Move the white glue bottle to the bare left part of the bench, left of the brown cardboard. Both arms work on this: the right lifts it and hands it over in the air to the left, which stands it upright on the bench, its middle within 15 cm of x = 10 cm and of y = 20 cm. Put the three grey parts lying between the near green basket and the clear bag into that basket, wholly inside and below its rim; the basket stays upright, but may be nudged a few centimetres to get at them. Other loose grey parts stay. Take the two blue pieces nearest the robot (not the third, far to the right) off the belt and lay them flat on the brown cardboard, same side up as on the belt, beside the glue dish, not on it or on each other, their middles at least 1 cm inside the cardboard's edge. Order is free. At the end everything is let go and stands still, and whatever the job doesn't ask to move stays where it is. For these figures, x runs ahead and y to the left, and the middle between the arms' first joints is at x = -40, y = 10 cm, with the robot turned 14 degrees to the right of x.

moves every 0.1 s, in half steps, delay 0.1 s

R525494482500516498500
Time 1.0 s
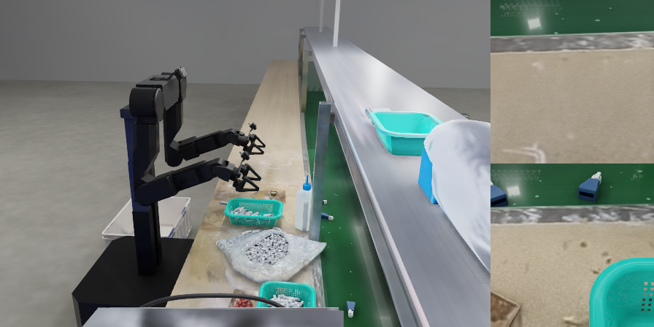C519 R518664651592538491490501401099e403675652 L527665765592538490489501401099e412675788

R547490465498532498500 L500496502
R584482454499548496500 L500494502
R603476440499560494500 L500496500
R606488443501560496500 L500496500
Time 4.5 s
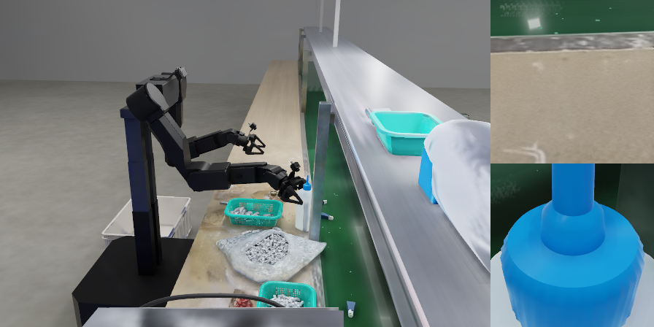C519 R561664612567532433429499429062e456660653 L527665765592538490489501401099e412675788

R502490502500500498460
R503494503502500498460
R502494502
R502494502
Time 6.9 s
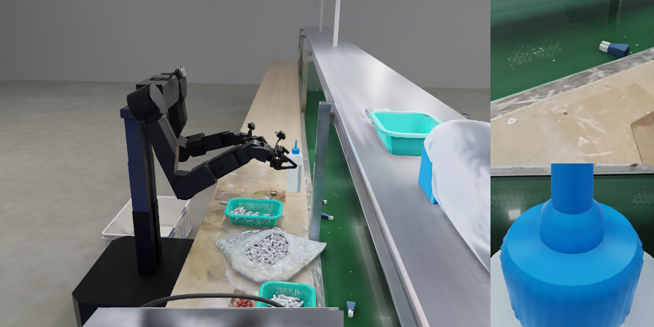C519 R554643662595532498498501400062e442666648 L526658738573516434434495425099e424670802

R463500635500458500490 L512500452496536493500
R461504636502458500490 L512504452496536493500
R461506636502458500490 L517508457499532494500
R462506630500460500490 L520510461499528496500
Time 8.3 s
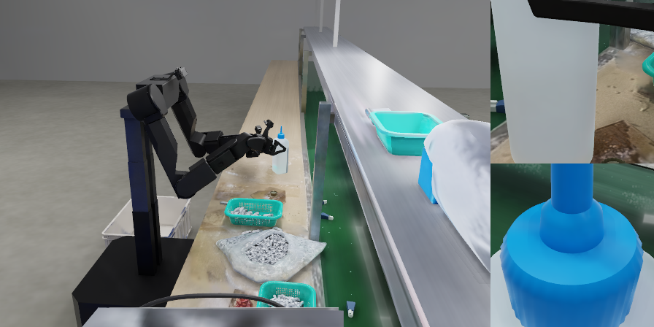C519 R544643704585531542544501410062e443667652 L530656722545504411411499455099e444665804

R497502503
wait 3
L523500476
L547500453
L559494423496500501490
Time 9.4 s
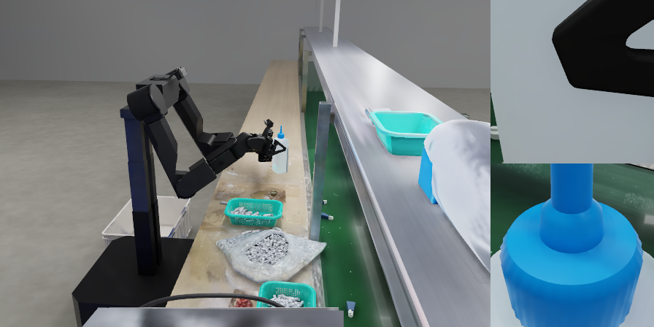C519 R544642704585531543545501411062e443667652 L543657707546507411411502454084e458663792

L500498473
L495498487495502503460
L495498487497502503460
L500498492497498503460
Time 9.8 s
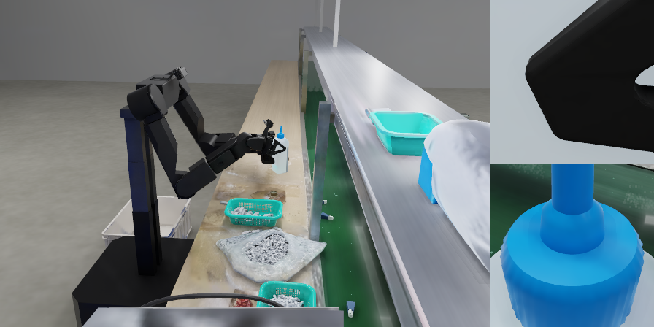C519 R544642704585531543544501410062e443667652 L544658703544507410410502456063e461662789

L505494495494496501460
L505494495494496501460
L505496497497498503460
L505496497
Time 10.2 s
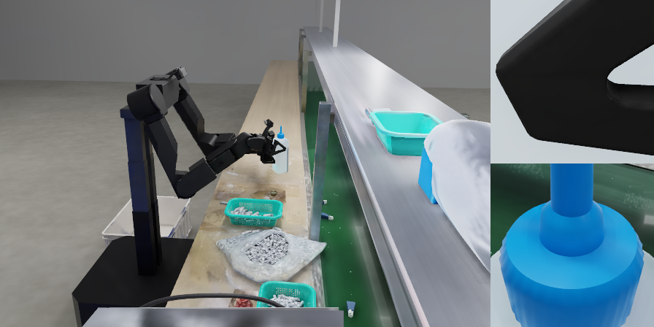C519 R544642704585531542544501410061e443667652 L543658702543507410410501457057e461662789

L505494497
L505494497
L505494497
L505494497
L505494497
L505494497
L505494497
L505494497
L505494497
L505494497
L506494499
L505494497
R500500500500500500517 L505494497
R500500500500500500517 L506494499
R500500502498500500515 L506494499
R502506500 L494488493
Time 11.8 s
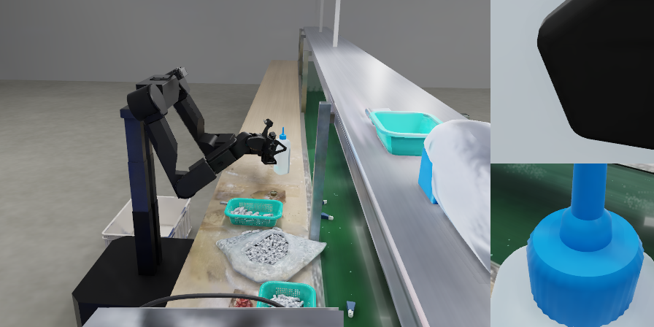C519 R543641704585530543545501410076e443667652 L545660703546509412411499454057e461663788

R502506498 L494484493
R503506497 L495486495
R503506497 L497488497
R502504498 L498492498
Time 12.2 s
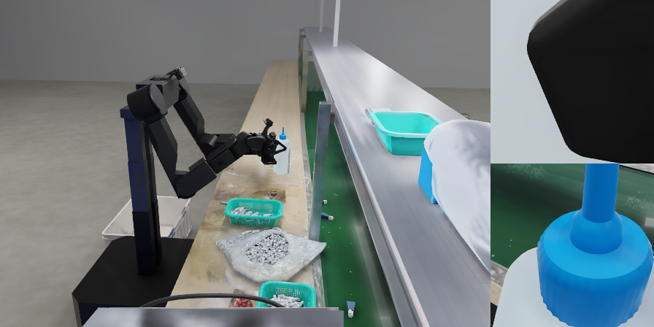C519 R543641704585530543545501411076e443667653 L545659702545508411411499455057e461663788

R502504498 L498494498
R476500485 L500496500
R449500473
R433498456
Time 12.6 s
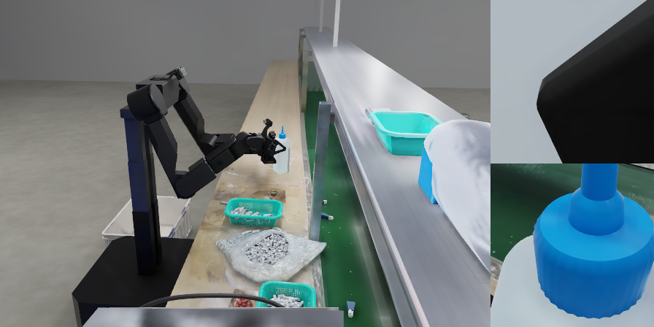C519 R541642704585531543545501411076e441668652 L544658702545507411411499455057e461663788

R433500448500500502500
R484504428498506509500 L495506532500496500490
R528508414493512514500 L487514562500492500490
R570532410490516521496 L478528610502488500490
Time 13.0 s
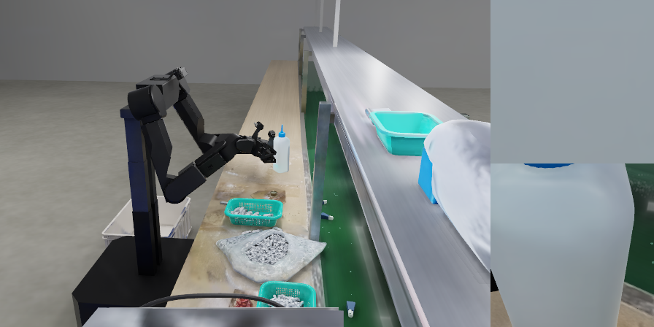C519 R533644695583536542544502410077e434669645 L544656703545505411411499455057e459663790

R591550414491516525500 L471550646505484503490
R594580425491516531488 L473550664507482503490
R593594432491516531491 L471538652506484501490
R591600440489516531487 L471538636506486499490
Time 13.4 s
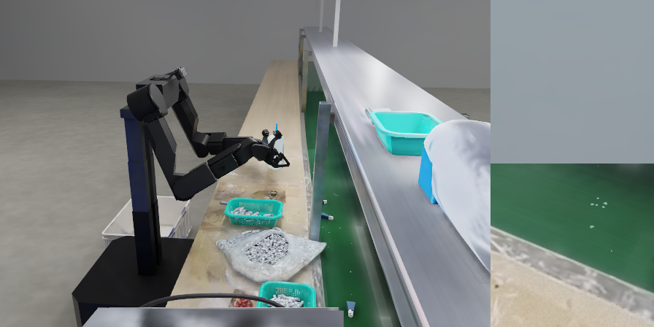C519 R551657680578555530534503406063e446662641 L538663731555505417417498445057e445664804

R592600442489516531492 L474544629504486501490
R590598453491514531487 L480562584507492503490
R586600462491514531492 L488574546507498503490
R567582481494510520500 L494570518506500507490
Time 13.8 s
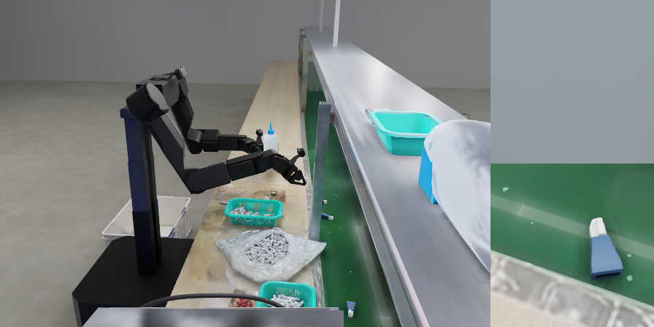C519 R566672670571568519525501403049e457655641 L535668747560502420420501440057e437663813

R548568495498504511500 L496562511504498507490
R520544498497502507500 L493542506503500505490
R503522495497502507500 L493532506506502507490
L491524506505502505490
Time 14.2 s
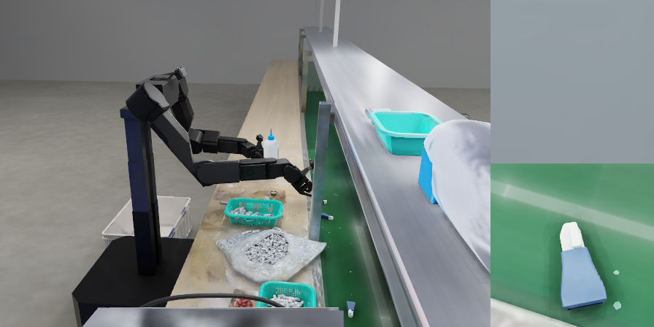C519 R574684669566573515522501402046e466649644 L536675749561504421421500439057e437663813

R504494499 L493520506
R504494499 L493518506
R504492499 L493520506
R504492501 L495516503
R504494501 L495512503
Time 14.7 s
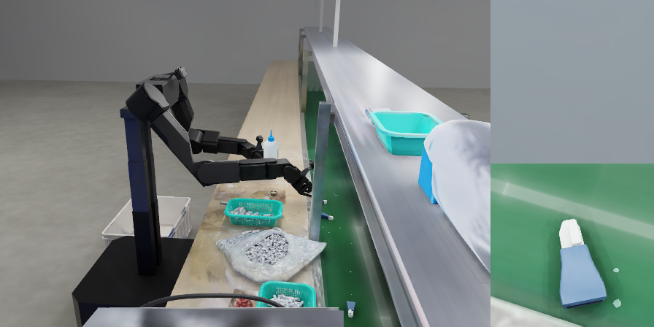C519 R574683669566573515522501402046e466649644 L535676748560505420420499440057e437663813

R502496500 L497508503
L499504504
L499504504
L499504504
hold
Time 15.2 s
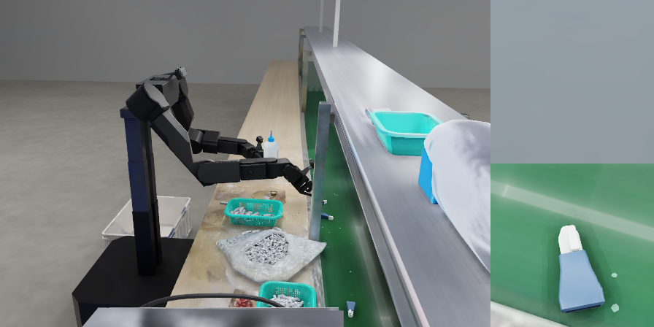C519 R575683669567573515522501402046e466649644 L535676749560506420420499440057e437663814

hold
hold
hold
R517514502 L500500500500500500540
R533528503 L500500500500500500540
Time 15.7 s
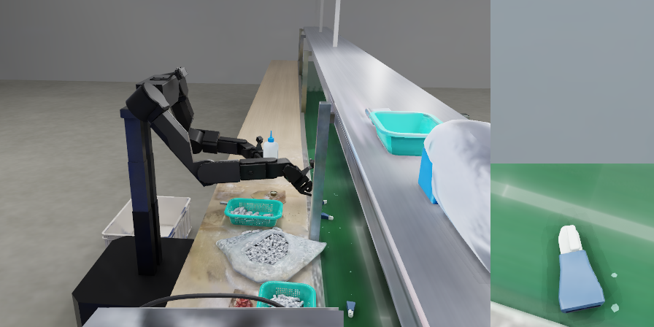C519 R575683669567573515522501402046e467648644 L535677749560506420420499440059e437663814

R540544505 L500500500500500500535
R538552506 L500500500500500500515
R521552501500498508500
R505546497498500509500
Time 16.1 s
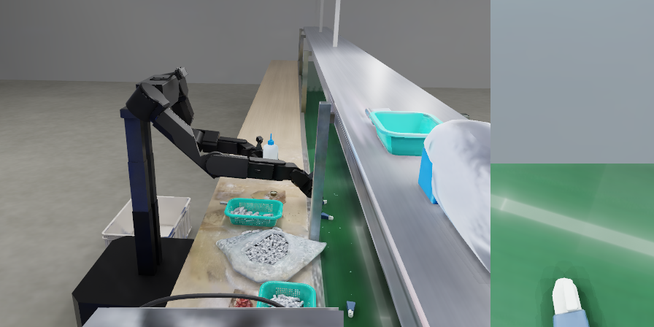C519 R584689672568572517523501403046e475641648 L535677749560506420420499440095e436662815

R502530489497502505500 L481496527
R500520498 L460490552
R502506502 L438476588503494503500
L429462604507490505500
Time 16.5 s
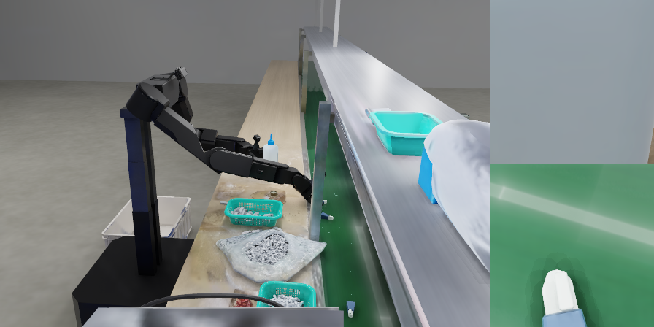C519 R584694671566573516522501402046e478637649 L528675757560507421421497439095e429660820

L440450581511488502500
L459444554511486504500
L479456515504494499500
L490474502
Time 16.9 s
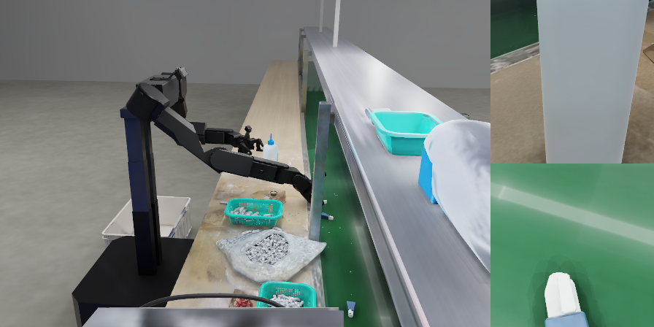C519 R584694671566573515522501402046e478637650 L520669770566515426425498434095e417655828

R502498500500500500460 L498494500
R500500500500500500460 L501496504
R500500500500500500469 L501498504
R498502500500500500478 L501496504
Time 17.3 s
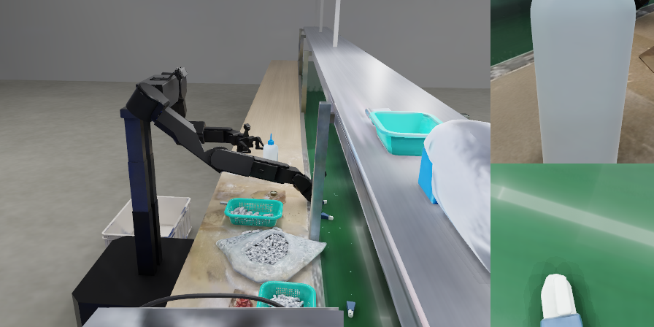C519 R584693670567573515522500402024e479637650 L519667770566514426425499434095e416655829

R498502500500500500478
R498502500500500500478
hold
hold
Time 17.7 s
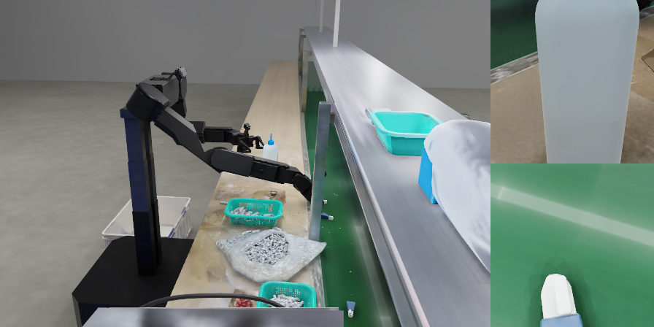C519 R584693670567573515522500402024e478638649 L520667770566514426426499433095e416655829

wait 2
R498468500
R494436501500504500490
R473416506503506493490
R449418503505508493490
R407450513506508490490
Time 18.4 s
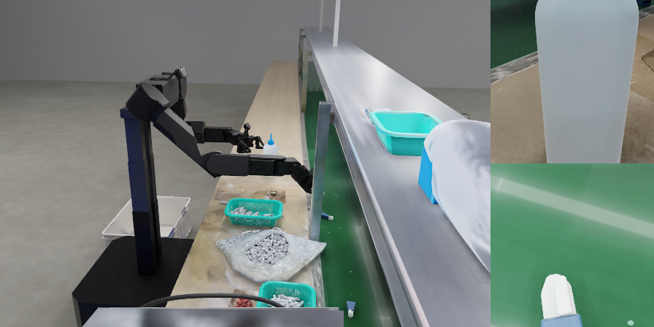C519 R580683673564576512520499402024e472644649 L520667770566514426426499433095e416655829

R380470523504508491490
R361486529503506493490
R364484525503506493490
R368476522502508491490
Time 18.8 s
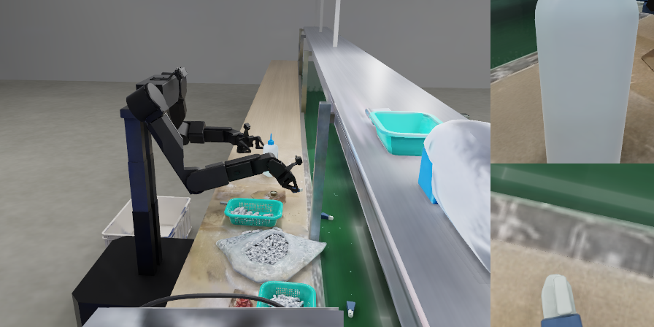C519 R555682678565576510514501401024e451662649 L520667770566514426426499433095e416655829

R368478522500508492490
R368492526501506494490
R370502531501506496490
R409526523
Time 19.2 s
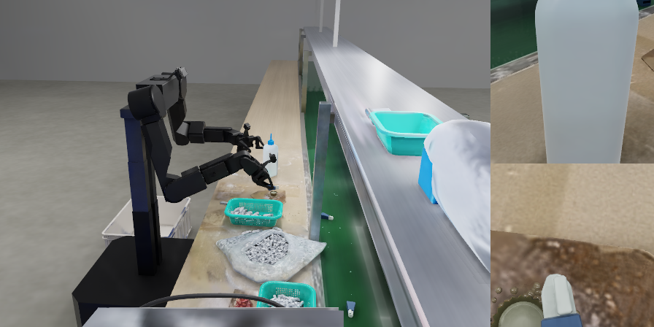C519 R526681681568574503505499400024e428672651 L520667770566514426426499433095e416655829

R447544520
R477542505
R487536499
R492530500
